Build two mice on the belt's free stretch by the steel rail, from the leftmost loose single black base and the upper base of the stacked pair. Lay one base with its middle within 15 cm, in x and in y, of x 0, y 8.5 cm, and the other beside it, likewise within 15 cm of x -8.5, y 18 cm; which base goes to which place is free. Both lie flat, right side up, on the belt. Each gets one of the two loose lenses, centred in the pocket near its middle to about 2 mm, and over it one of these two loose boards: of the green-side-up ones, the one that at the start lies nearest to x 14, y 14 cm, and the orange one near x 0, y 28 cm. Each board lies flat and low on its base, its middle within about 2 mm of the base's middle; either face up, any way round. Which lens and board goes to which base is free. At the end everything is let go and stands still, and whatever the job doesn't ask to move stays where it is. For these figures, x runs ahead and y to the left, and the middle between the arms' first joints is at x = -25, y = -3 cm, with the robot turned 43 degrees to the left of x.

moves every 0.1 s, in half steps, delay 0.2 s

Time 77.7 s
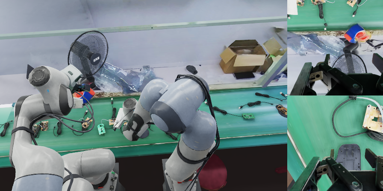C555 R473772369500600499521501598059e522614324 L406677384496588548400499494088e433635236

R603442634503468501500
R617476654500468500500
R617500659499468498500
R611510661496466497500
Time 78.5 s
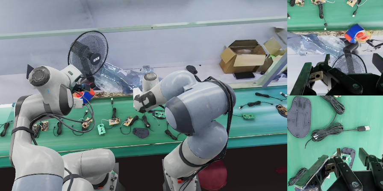C555 R500755402498600502491498600043e534611322 L406677384496588548400499494088e433635236

R608528672496466496500
R610530671496466497500
R612530672496466497500
R612530672496466497500
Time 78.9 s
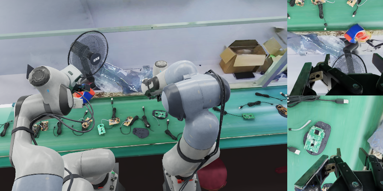C555 R515755424499600502472498596043e534615334 L406677384496588548400499494088e433635236

R611532670496468497500
R610534667495468498500
R589552639495474498500
R570568613496480500500
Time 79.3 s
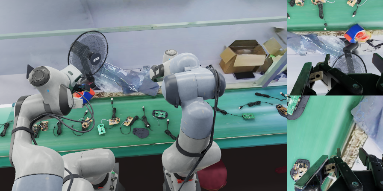C555 R531754446500600502456498590043e536622347 L406677384496588548400499494088e433635236

R542580575496488500500
R522582549496494500500
R512570530
R509558522
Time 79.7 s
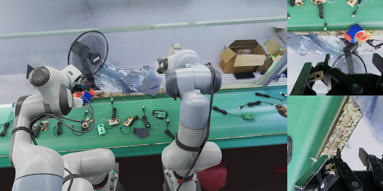C555 R541759460500600501447499585043e538630358 L406677384496588548400499494088e433635236

R512544519
R514538520
R516532519
R516532519
